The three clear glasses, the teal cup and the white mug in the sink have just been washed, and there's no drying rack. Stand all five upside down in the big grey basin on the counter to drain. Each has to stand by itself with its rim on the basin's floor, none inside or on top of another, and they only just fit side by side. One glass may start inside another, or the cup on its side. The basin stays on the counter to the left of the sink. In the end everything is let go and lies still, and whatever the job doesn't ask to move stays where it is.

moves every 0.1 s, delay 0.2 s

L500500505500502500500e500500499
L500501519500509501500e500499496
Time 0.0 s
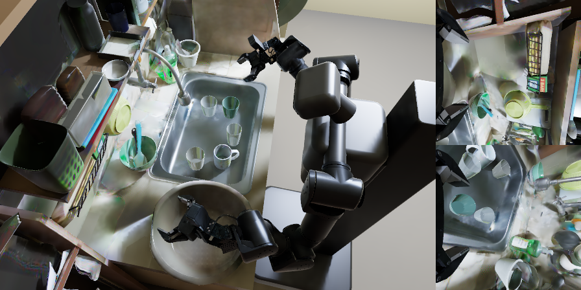C558 R524775514421559483480501598107e624767470 L460738337414523545546500589107e568772321

L502503538499517502500e500498492
L507507552499524503500e500497488
L515510562500530503500e501496486
L524515564501534501500e500495483
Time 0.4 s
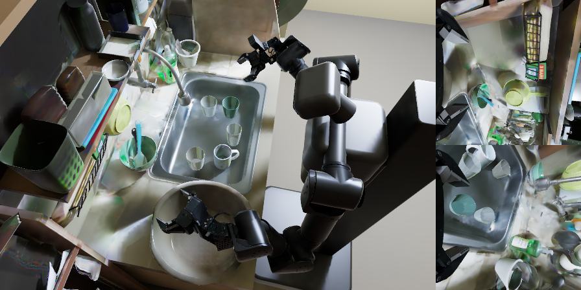C558 R524775514421559483480501598107e624767470 L461738351425520563565503576107e567771318

L533518563503536501500e500494482
L541521555504536500500e501494481
L547523545505534499500e501493481
L548522533506531499500e501493482
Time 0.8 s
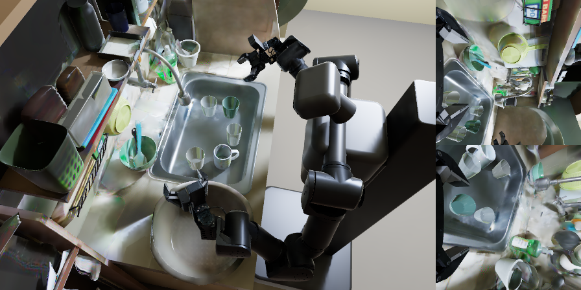C558 R524775514421559483480501598107e624767470 L474743377466514593594503534107e567769311

L546521522506528498500e501493483
L541519513506524498500e500493485
L533516506505519498500e500494488
L524514502504513498500e501496491
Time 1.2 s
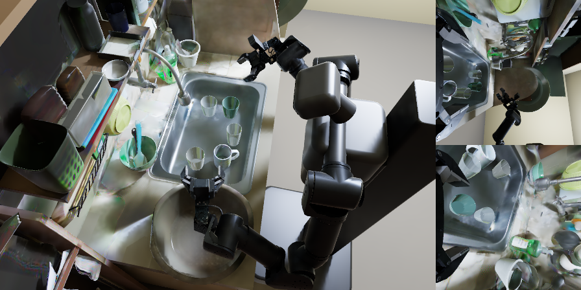C558 R524775514421559483480501598107e624767470 L493750387507504600600502493107e568766305

L514509500503507498500e501497494
L506505500501503499500e501499498
L502502500
hold
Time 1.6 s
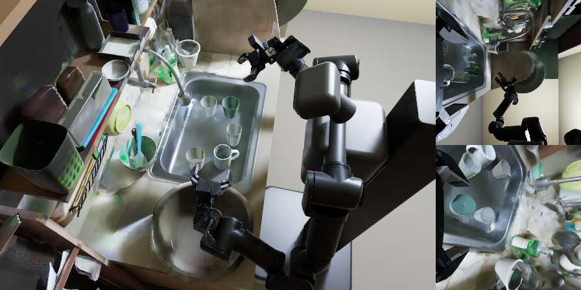C558 R524775514421559483480501598107e624767470 L500753387519500598598501481107e568765302

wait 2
R497499498500499500500e499500500
R489497492501496502500e495501502
R478492483502491504500e489502504
R468488473503487505500e483502506
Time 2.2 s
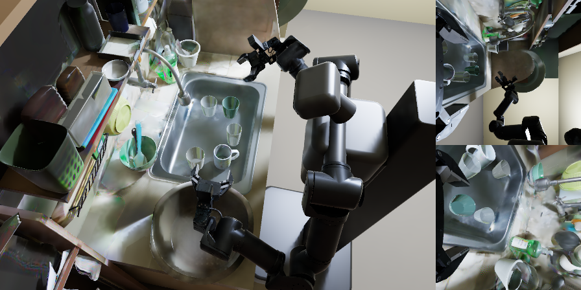C558 R523774512421558482478500597107e622767471 L500753387519500598598501481107e568765302

R459483464505483507500e477502508
R454479454506479509500e472502509
R452475445508475510500e468501510
R452471436510473511500e464499512
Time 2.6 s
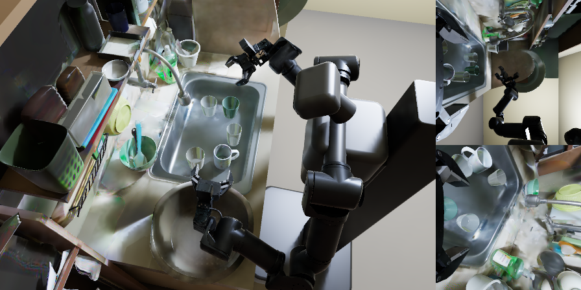C558 R508768498422552467456491589107e614768473 L500753387519500598598501481107e568765302

R455469429511471511500e461497513
R461469423513468512500e458494514
R468470419515466513500e457491514
R478475417517466512500e457488514
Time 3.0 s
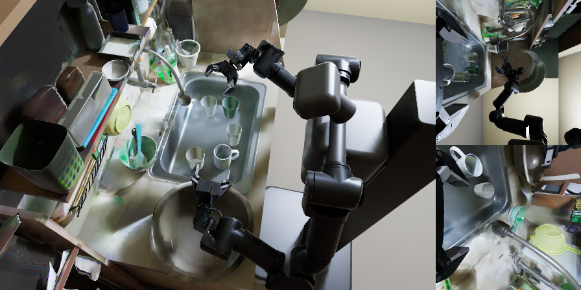C558 R490757470433548444427469561107e600767478 L500753387519500598598501481107e568765302

R487480419519466512500e457485514
R497487422521465512500e458482514
R505496429522465512500e460479513
R512505438524466511500e462477513
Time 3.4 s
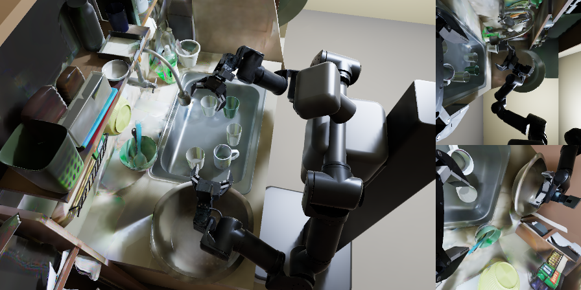C558 R485750437456555429416446509107e584761483 L500753387519500598598501481107e568765302

R517514450525467510500e464474513
R520520462525468509500e467472513
R521527477526470507500e470472513
R521531489526472506500e474471512
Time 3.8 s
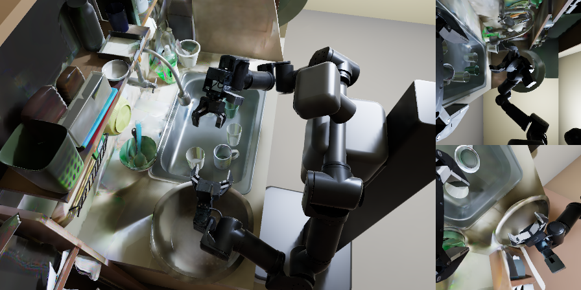C558 R493755414481574435435441452107e570752488 L500753387519500598598501481107e568765302

R519532501525474506500e477471512
R517532512525476505500e481472511
R514531521524479503500e483473510
R511528526522482502500e486474509
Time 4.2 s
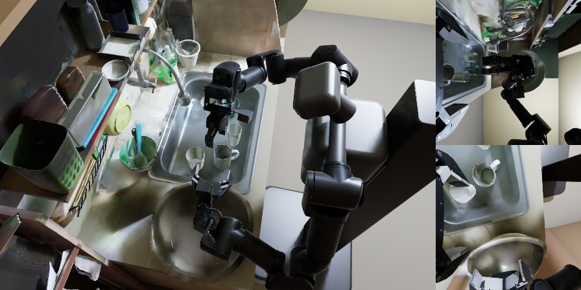C558 R502768413495592461466462414107e561742492 L500753387519500598598501481107e568765302

R508524530520484502500e489477509
R507519530517486501500e492479508
R505515529514489500500e494482507
R503512525512492500500e495486505
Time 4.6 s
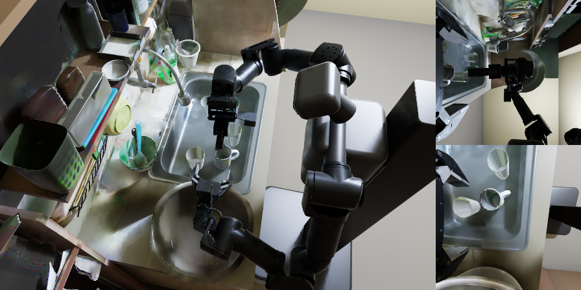C558 R506779423499599487489487401107e557733495 L500753387519500598598501481107e568765302

R501508519509494500500e497490504
R500504512505496500500e498493502
R500501506e500497502
R500500503
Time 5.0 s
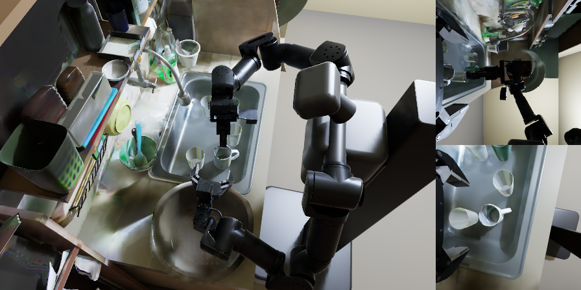C558 R507782431500600499499499400107e555729497 L500753387519500598598501481107e568765302

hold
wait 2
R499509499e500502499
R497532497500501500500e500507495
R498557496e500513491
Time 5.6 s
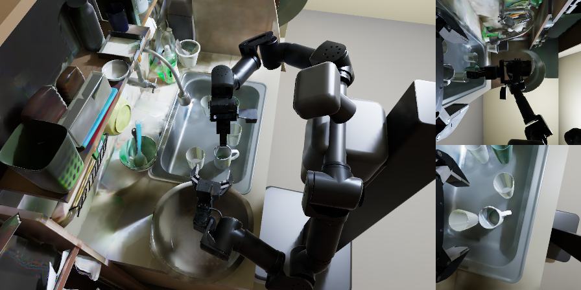C558 R507783432500600500499500400107e555729496 L500753387519500598598501481107e568765302

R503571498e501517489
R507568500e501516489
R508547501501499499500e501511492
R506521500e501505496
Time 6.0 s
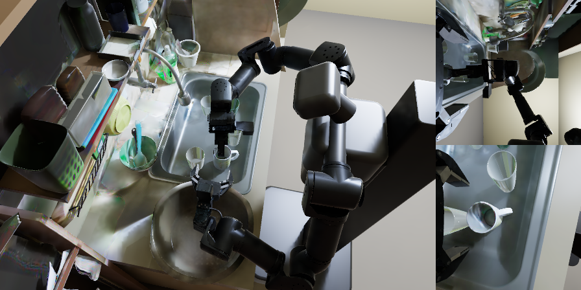C558 R506808431499600499498499400107e555733494 L500753387519500598598501481107e568765302

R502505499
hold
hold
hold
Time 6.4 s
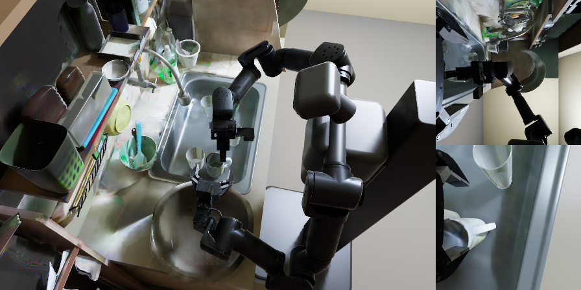C558 R507813431500600500499500400107e555735492 L500753387519500598598501481107e568765302

R490490488500503500500e492499492
R474470468500508500500e478496477
R470462462500508501500e475494473
R481476476499503501500e485495484
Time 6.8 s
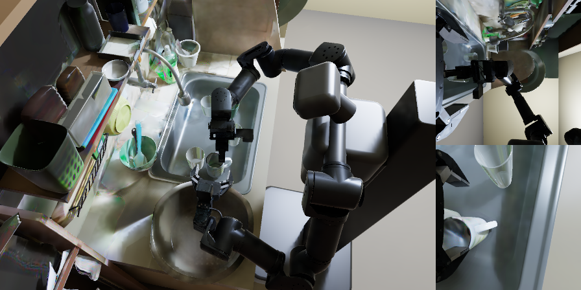C558 R504809426501600501493501400107e553735490 L500753387519500598598501481107e568765302

R494493494
hold
hold
hold
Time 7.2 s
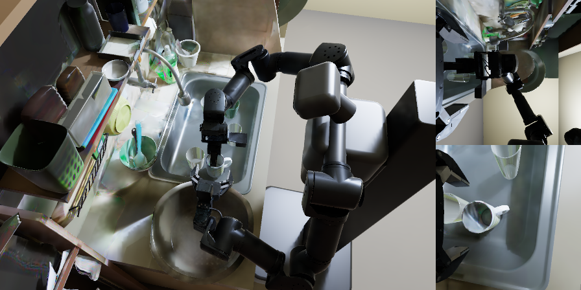C558 R499803421500600500490500401107e548734484 L500753387519500598598501481107e568765302

R499510500e501503498
R500530500e502510493
R503537499e503512491
R506523499e502508495
R503507499
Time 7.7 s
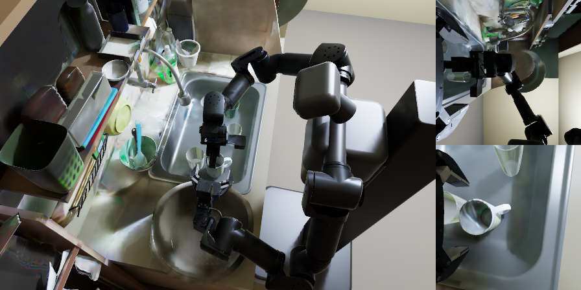C558 R498811421499600500490500401107e548735483 L500753387519500598598501481107e568765302

hold
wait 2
R500505499
R501509499
R502511499
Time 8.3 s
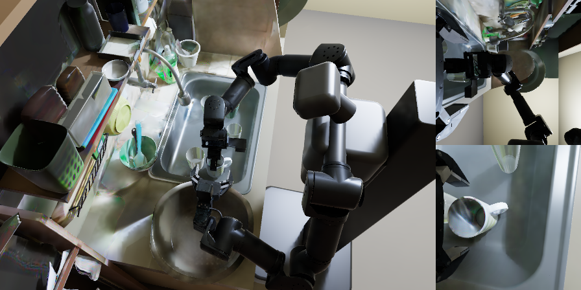C558 R499814421500600500490500401107e548737482 L500753387519500598598501481107e568765302

R502511499
R501507500500500501460
R501503500500500501460
R501501500500500500466
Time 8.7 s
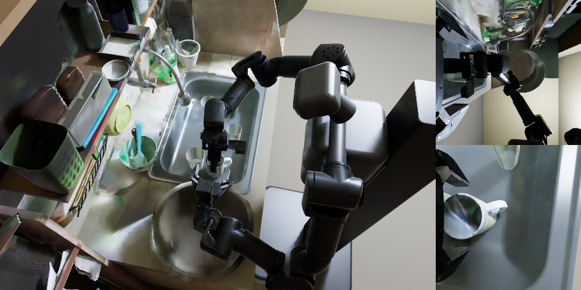C558 R499817420499600500490500401099e548738481 L500753387519500598598501481107e568765302

R501500500500500499485
R501500500500500500485
R500500500500500500485
R500493500
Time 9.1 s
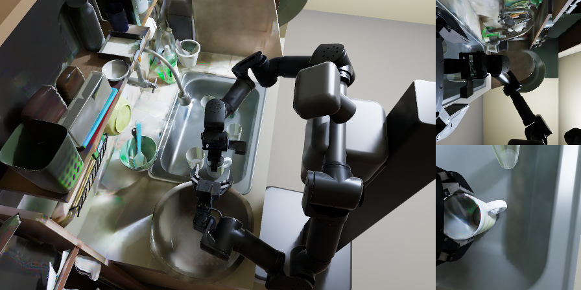C558 R499817420499600500490500401081e549738481 L500753387519500598598501481107e568765302

R500486500
R503473499
R505463499499500502490
R508466498491497505490
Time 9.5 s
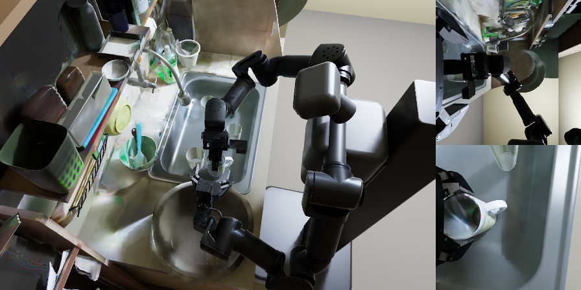C558 R501813420500600501490501401081e550737484 L500753387519500598598501481107e568765302

R511473498485496508490
R513478500484496509490
R514480498484495508490
R510478495483495508490
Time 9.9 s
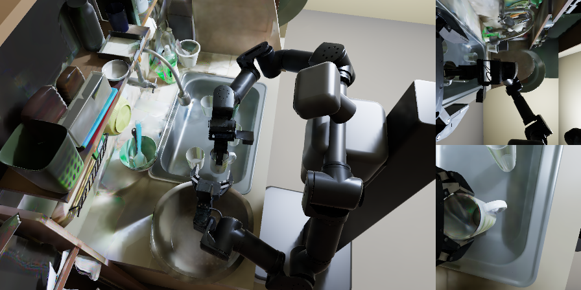C558 R505801419491598483496482402081e556735493 L500753387519500598598501481107e568765302

R506477494483496509490
R501477492484496509490
R499477491484495508490
R496477490483495509490
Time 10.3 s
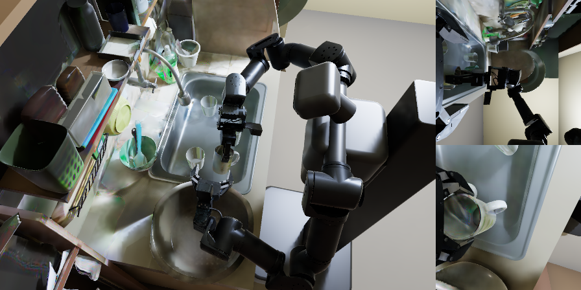C558 R508793415482589459506459409081e565733502 L500753387519500598598501481107e568765302

R495477490483496509490
R496477490484496508490
R496477489484496508490
R496477489483496509490
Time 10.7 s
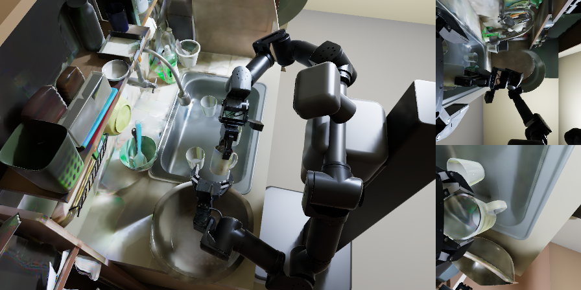C558 R506783410476573437519440423081e571733506 L500753387519500598598501481107e568765302

R496477489483495509490
R496477490484495508490
R495477490484496508490
R494477490483496508490
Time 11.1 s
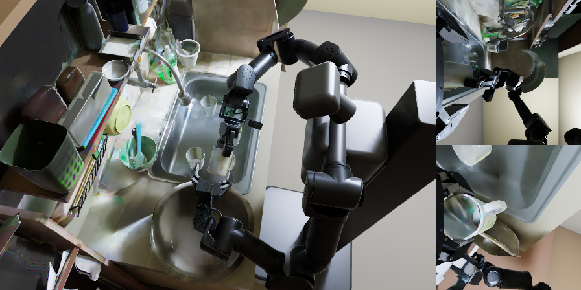C558 R505774405474552419533426441081e575733508 L500753387519500598598501481107e568765302

R495477489483496508490
R495477489483496508490
R496476488482496509490
R495476488483496509490
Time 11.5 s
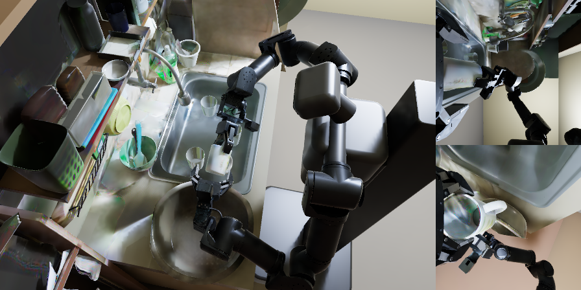C558 R503765401475528407545419463081e576736507 L500753387519500598598501481107e568765302

R496477488483495508490
R496478489487497506490
R495481490492498504490
R497487494496499502490
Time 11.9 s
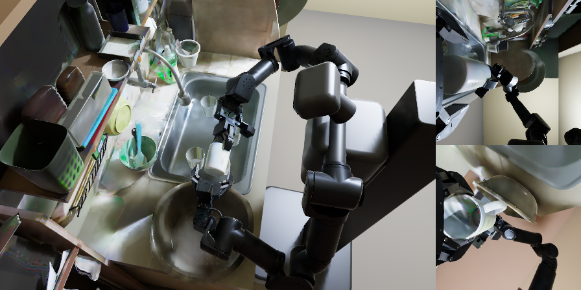C558 R502757396479505402556418484081e576739504 L500753387519500598598501481107e568765302

R498493498
R498495500
R499495500
R499495500
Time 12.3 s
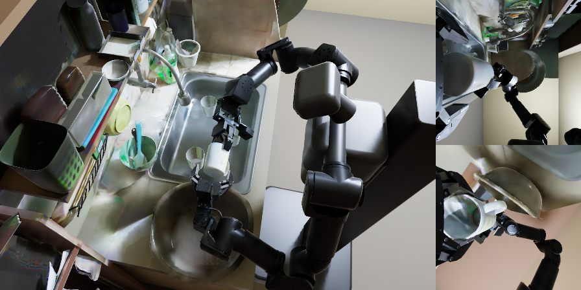C558 R502755395480501402557419487081e575740503 L500753387519500598598501481107e568765302

R499496500
R499497500
R499498500
hold
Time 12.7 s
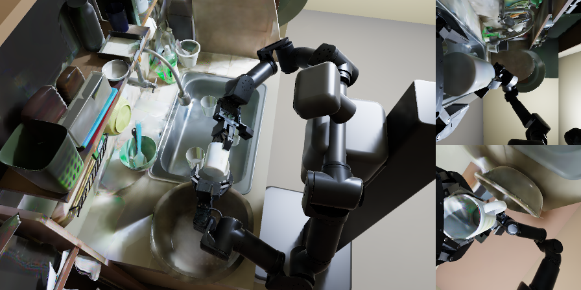C558 R502754395479501402557419487081e575740503 L500753387519500598598501481107e568765302

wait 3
L500502499500500500485
L500504498499501500485
L500503499499501499489
L500501500500500500467
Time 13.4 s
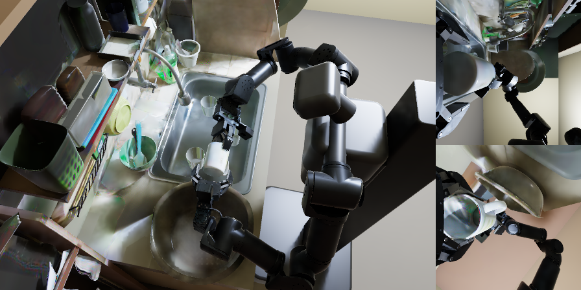C558 R501754395479501402557419487081e575740503 L500754387520500598598501480095e568765302

L500500500500500500470
L500500500500500500478
L500501500500500500487
L500501500500500500486
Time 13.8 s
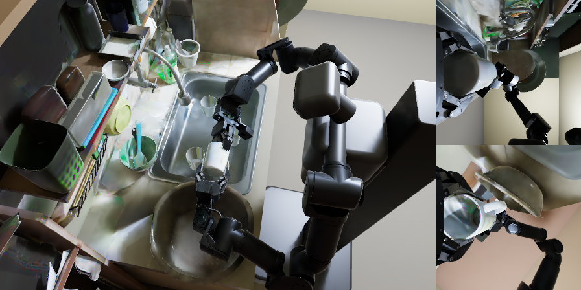C558 R501754395479501402557419487081e575740503 L500754387520500598598501480077e568765302

L500500500500500500486
R500500500500500500528
R500500500500500500528
R500501500500500500522
R501502500500500500506
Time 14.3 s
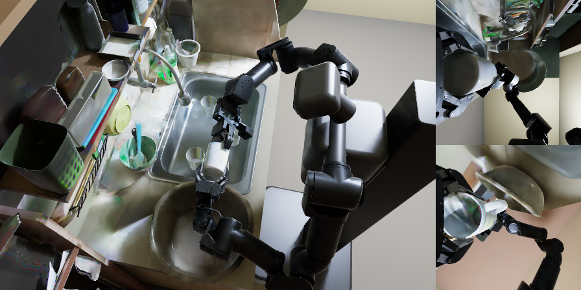C558 R501753395479500402557419488101e575740503 L500754387520500598598500480077e568765302

R501503500
R501503500
R501502500
hold
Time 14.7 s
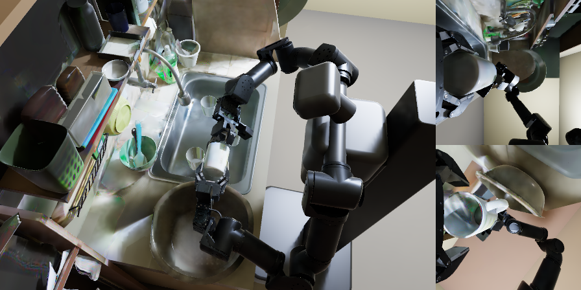C558 R501753395479500402558419488107e575740503 L500754387520500598598500480077e567764301

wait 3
L499499492498501502490
L498498484495503503490
L497495483491505507490
L498493486488506510490
L499491488487507512490
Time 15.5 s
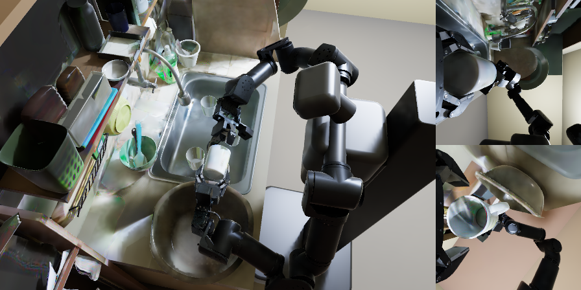C558 R501753395479500402558419488107e575740503 L500754382525508597597503475077e565762298

L500491489486508512490
L500491489486508511490
L500491488486507511490
L499492488486507512490e480470478
